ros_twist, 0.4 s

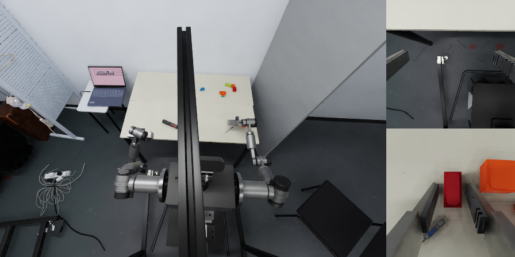R 644 -297 19, 50 0 -87, 0 -100 0, 29. L 397 414 151, 30 3 -95, 1 -100 -2, 92. Camera -159 28 1338, 48 2 -87, 5 -100 0

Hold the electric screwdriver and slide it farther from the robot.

right_twist: {linear: {x: -0.014, y: 0.007, z: 0.079}, angular: {x: 0.02, y: 0.03, z: -0.17}}
right_gripper: {position: 0.030}
left_twist: {linear: {x: 0.000, y: 0.000, z: 0.000}, angular: {x: 0.00, y: 0.00, z: 0.00}}
left_gripper: {position: 0.092}
